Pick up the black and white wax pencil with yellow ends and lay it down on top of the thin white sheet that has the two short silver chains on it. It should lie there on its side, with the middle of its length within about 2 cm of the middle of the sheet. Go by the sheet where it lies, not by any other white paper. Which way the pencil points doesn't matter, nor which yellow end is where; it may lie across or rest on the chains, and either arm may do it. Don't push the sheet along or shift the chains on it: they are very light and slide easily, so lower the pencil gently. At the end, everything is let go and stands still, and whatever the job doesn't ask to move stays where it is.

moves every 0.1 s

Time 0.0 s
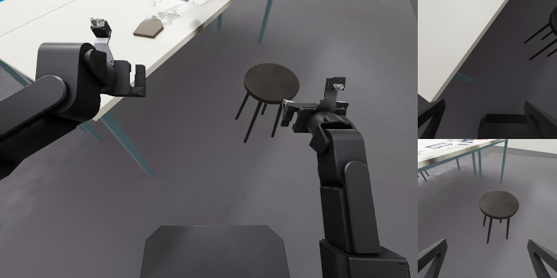C560 R564597336500537593600500500099e575607219 L447583336499582557600501499100e388558269

B505501496
R498501499 B510502494
R498501499 B514504492
R498501499 L502499499 B518505492
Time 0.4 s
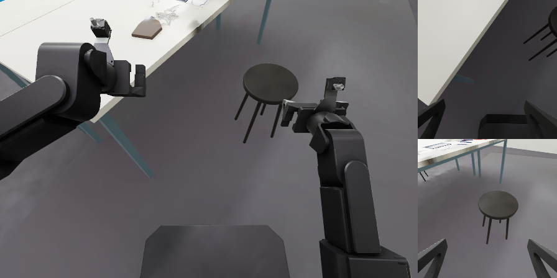C560 R564597336500537593600500500099e575607219 L447583336499582557600501499100e388558269

R498501499 L502499499 B519506491
R498501499 B520506491
B520506491
B520506491
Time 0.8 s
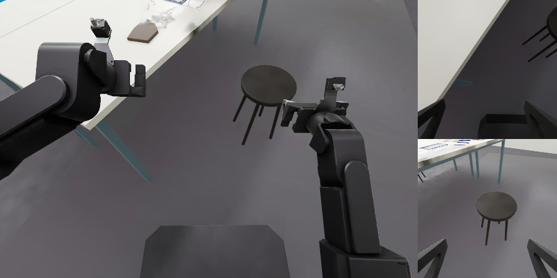C560 R564597336500537593600500500099e575607219 L447583336499582557600501499100e388558269

B520506491
B519506491
B519506490
B519506490
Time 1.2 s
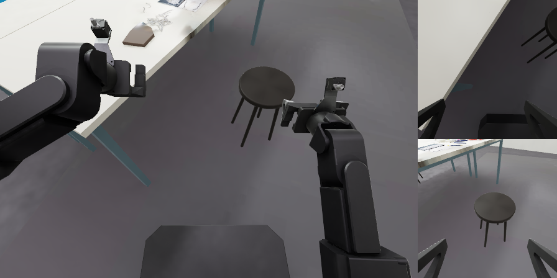C560 R564597336500537593600500500099e575607219 L447583336499582557600501499100e388558269

B519506490
B520506491
B520506491
B520506491
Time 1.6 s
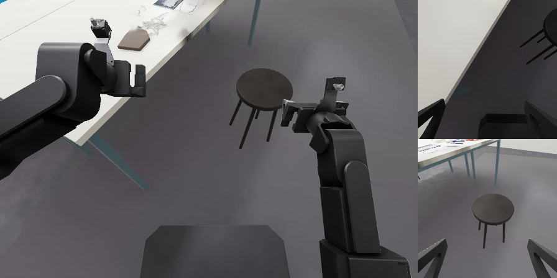C560 R564597336500537593600500500099e575607219 L447583336499582557600501499100e388558269

B520507491
B520507491
B519507491
B519506491
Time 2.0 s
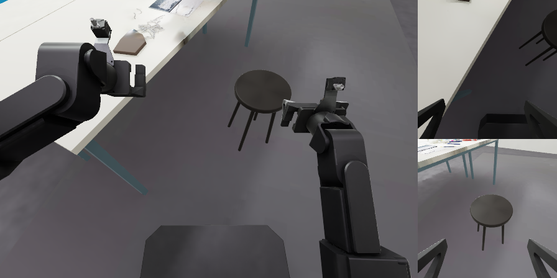C560 R564597336500537593600500500099e575607219 L447583336499582557600501499100e388558269

B519506490
B519506490
B520506491
B520506491
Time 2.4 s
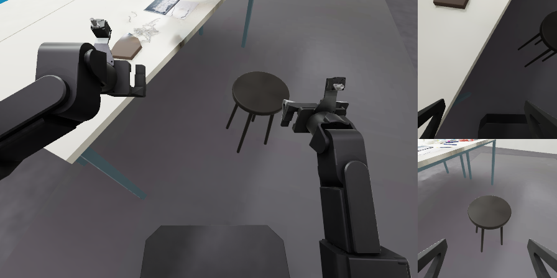C560 R564597336500537593600500500099e575607219 L447583336499582557600501499100e388558269

B520506491
B520506491
B520506490
B519506491
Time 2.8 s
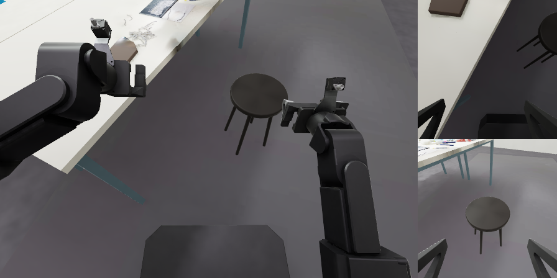C560 R564597336500537593600500500099e575607219 L447583336499582557600501499100e388558269

B519506491
B519507491
B519507491
B520507491
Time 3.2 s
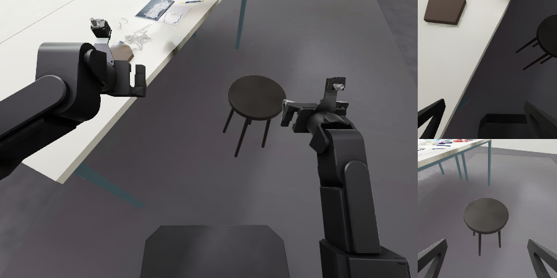C560 R564597336500537593600500500099e575607219 L447583336499582557600501499100e388558269

B520506491
B520506491
B520506490
B519506490
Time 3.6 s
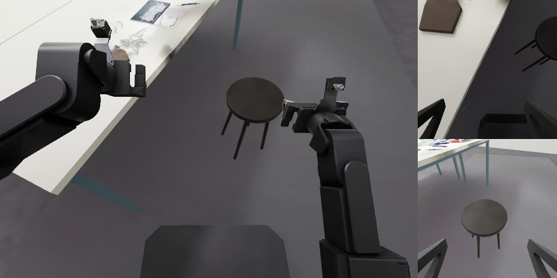C560 R564597336500537593600500500099e575607219 L447583336499582557600501499100e388558269

B519506491
B519506491
B519506491
B519506491
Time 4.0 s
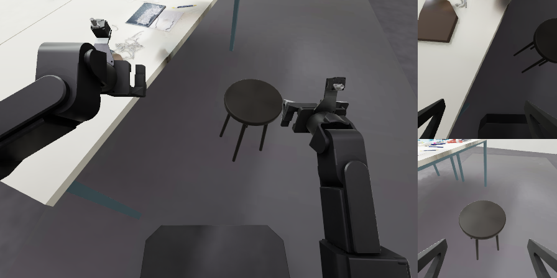C560 R564597336500537593600500500099e575607219 L447583336499582557600501499100e388558269

B520507491
B520507491
B520507490
B520506490
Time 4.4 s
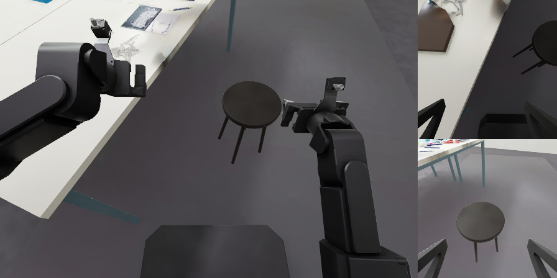C560 R564597336500537593600500500099e575607219 L447583336499582557600501499100e388558269

B519506490
B519506491
B519506491
B519506491
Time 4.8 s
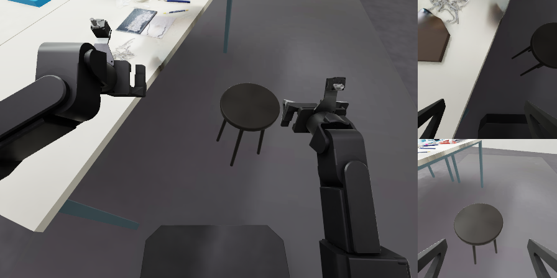C560 R564597336500537593600500500099e575607219 L447583336499582557600501499100e388558269

B519506491
B520506491
B520507491
B520507491
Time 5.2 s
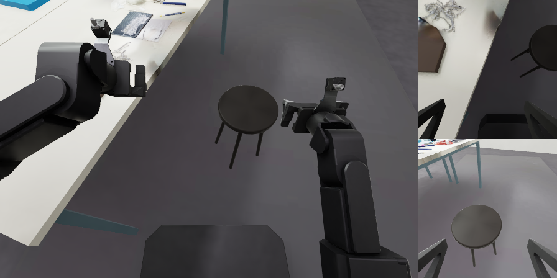C560 R564597336500537593600500500099e575607219 L447583336499582557600501499100e388558269

B519507491
B519506491
B519506491
B519506491
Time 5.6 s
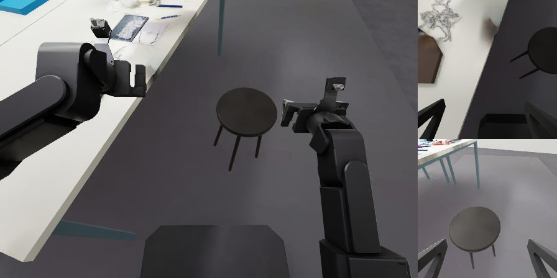C560 R564597336500537593600500500099e575607219 L447583335499582557600501499100e388558269

B519506491
B520506491
B520506491
B520507490
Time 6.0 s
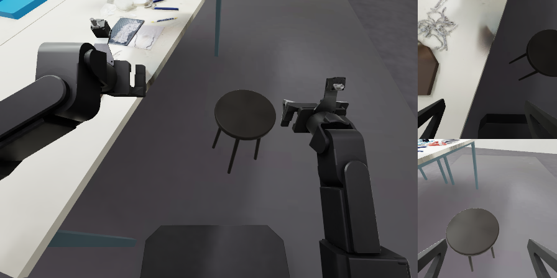C560 R564597336500537593600500500099e575607219 L447583336499582557600501499100e388558269

B519507490
B519506490
B519506491
B519506491
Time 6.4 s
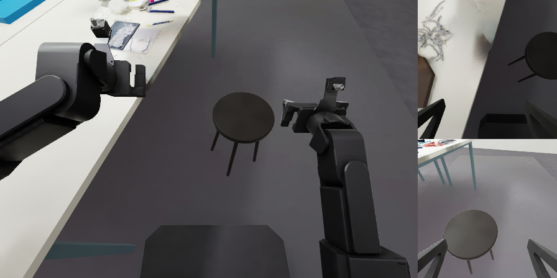C560 R564597336500537593600500500099e575607219 L447583336499582557600501499100e388558269

B519506491
B520506491
B520506491
B520506491
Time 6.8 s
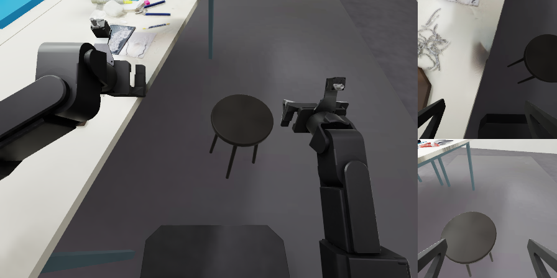C560 R564597336500537593600500500099e575607219 L447583336499582557600501499100e388558269

B520506491
B519506491
B519505491
B519505490
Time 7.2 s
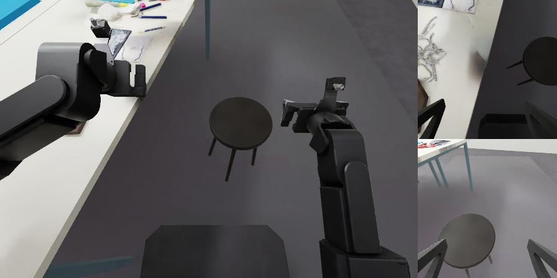C560 R564597336500537593600500500099e575607219 L447583336499582557600501499100e388558269

B520505490
B520505491
B520505491
B520505491
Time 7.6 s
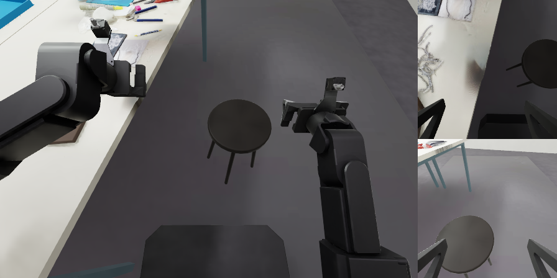C560 R564597336500537593600500500099e575607219 L447583336499582557600501499100e388558269

B520504491
B520504491
B520504491
B520504491
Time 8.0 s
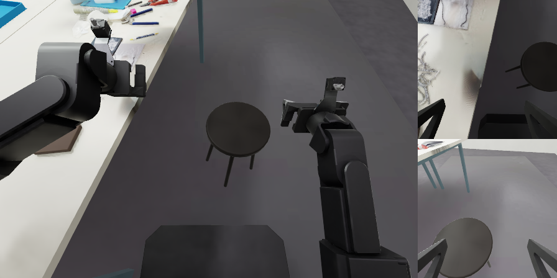C560 R564597336500537593600500500099e575607219 L447583336499582557600501499100e388558269

B520504491
B520505490
B520505490
B520505490
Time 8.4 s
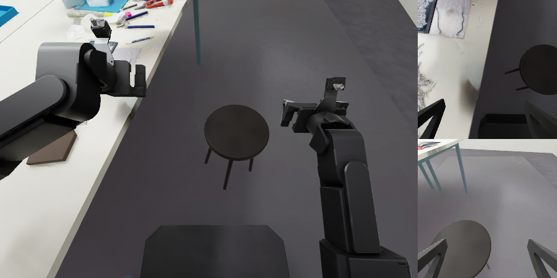C560 R564597336500537593600500500099e575607219 L447583335499582557600501499100e388558269

B520504491
B520504491
B520504491
B520504491
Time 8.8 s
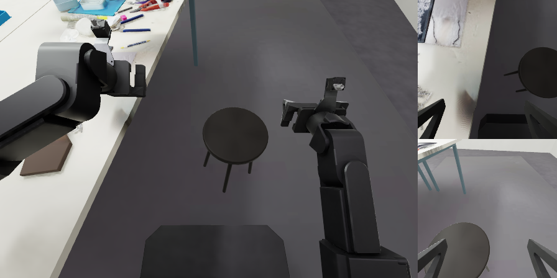C560 R564597336500537593600500500099e575607219 L447583336499582557600501499100e388558269

B520505491
B520505491
B520505491
B520505491
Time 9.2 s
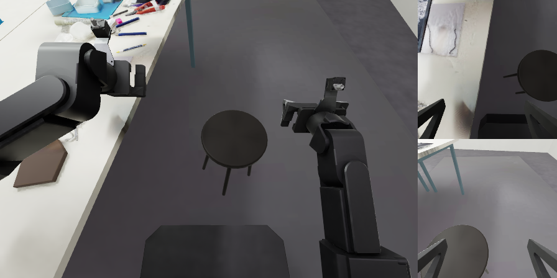C560 R564597336500537593600500500099e575607219 L447583335499582557600501499100e388558269

B520504491
B520504490
B520504491
B520504491
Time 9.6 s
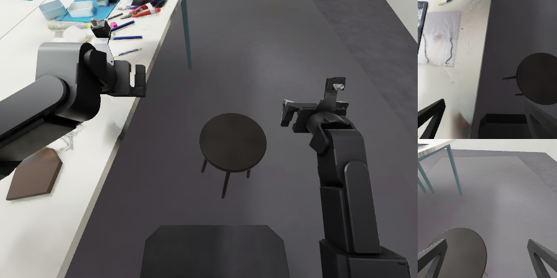C560 R564597336500537593600500500099e575607219 L447583335499582557600501499100e388558269

B520505491
B520505491
B520505490
B520504490
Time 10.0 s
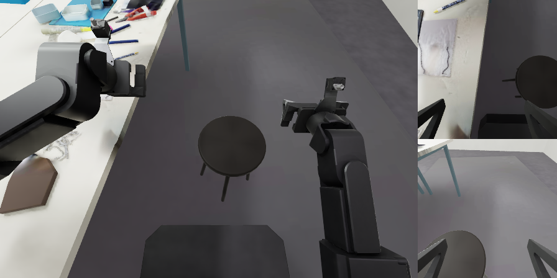C560 R564597336500537593600500500099e575607219 L447583336499582557600501499100e388558269

B520504491
B520504491
B520504491
B520505491
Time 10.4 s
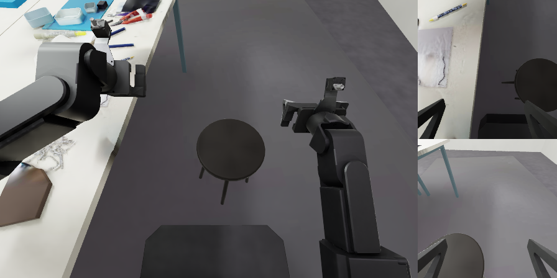C560 R564597336500537593600500500099e575607219 L447583335499582557600501499100e388558269

B520505491
B520505491
B520505491
B520504490
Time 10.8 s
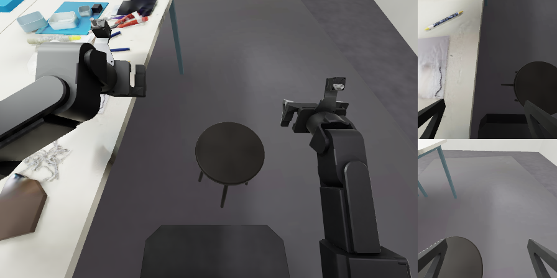C560 R564597336500537593600500500099e575607219 L447583335499582557600501499100e388558269

B520504490
B520504490
B520505491
B520505491
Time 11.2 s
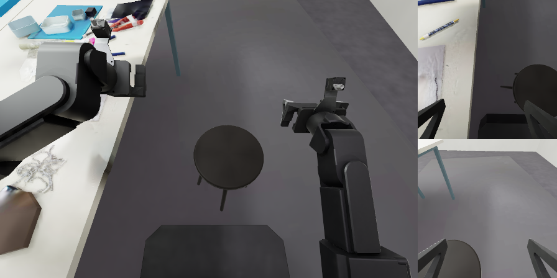C560 R564597336500537593600500500099e575607219 L447583335499582557600501499100e388558269

B520505491
B520505491
B520504491
B520504491
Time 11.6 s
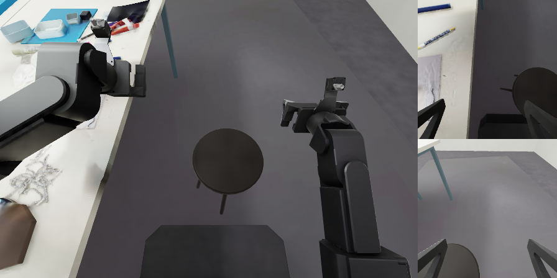C560 R564597336500537593600500500099e575607219 L447583336499582557600501499100e388558269

B520504491
B520505490
B520505490
B520505490
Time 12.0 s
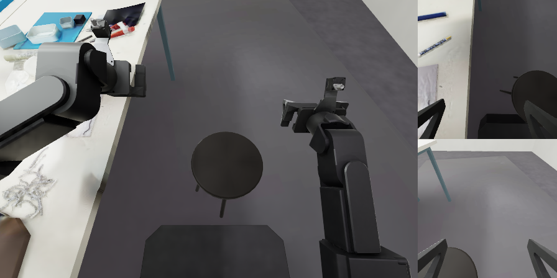C560 R564597336500537593600500500099e575607219 L447583336499582557600501499100e388558269

B520505491
B520505491
B520505491
B520504491
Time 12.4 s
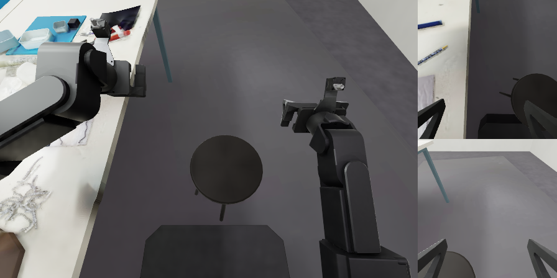C560 R564597336500537593600500500099e575607218 L447583335499582557600501499100e388558269

B515503493
B510502496
B506501498
hold
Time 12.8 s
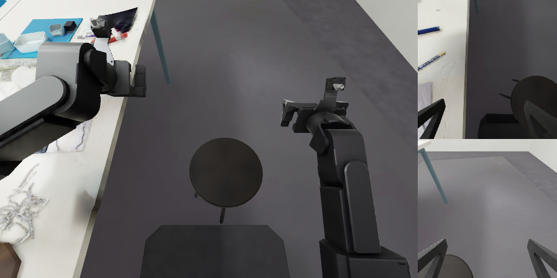C560 R564597336500537593600500500099e575607218 L447583335499582557600501499100e388557269

hold
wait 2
L489502505496507502491
L479504510492513504491
L461501517493510506486
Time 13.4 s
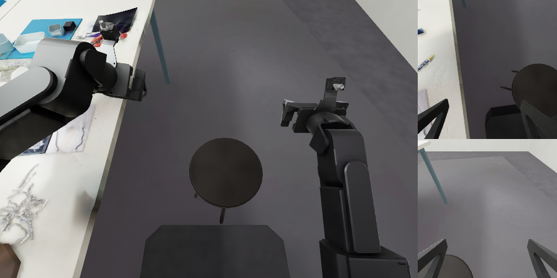C560 R564597336500537593600500500099e575607219 L449586335506586551599502484090e386556267

L458500518492510506491e478462492
L463498519493511506486e483462498
L461500519493512508492
L465508516490512506487
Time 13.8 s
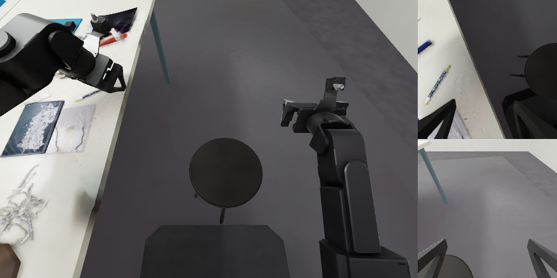C560 R564597336500537593600500500099e575607219 L436587341510592537591507459071e379543265

L465510516490512506492
L464507517491511506486
L463508516491510506491e501476512
L464510515490511506486e504477516
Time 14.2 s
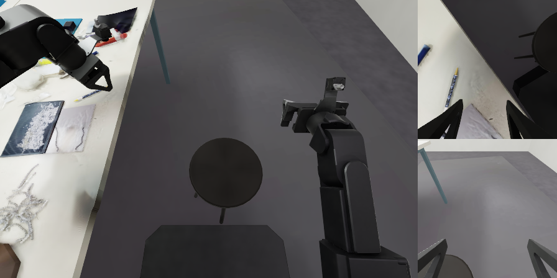C560 R564597336500537593600500500099e575607219 L426591346509597522578506438052e380537268

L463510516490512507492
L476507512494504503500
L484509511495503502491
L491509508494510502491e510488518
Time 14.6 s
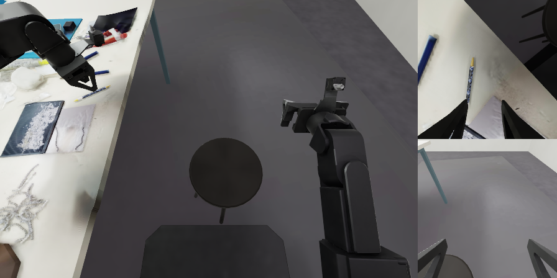C560 R564597336500537593600500500099e575607219 L416594348506599513571505429042e381533272

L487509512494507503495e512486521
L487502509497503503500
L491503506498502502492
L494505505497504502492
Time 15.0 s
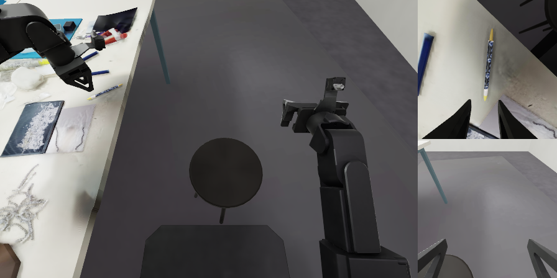C560 R564597336500537593600500500099e575607219 L412598350504600505563502423031e384530277

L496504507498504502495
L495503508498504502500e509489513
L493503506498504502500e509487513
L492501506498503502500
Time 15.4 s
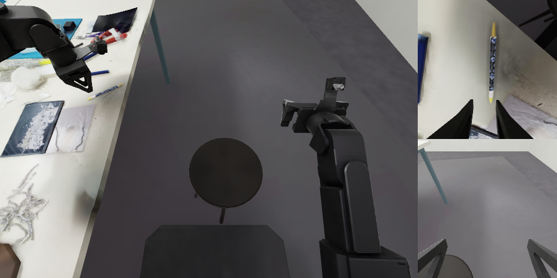C560 R564597336500537593600500500099e575607219 L410600351501600502558500418028e387528281

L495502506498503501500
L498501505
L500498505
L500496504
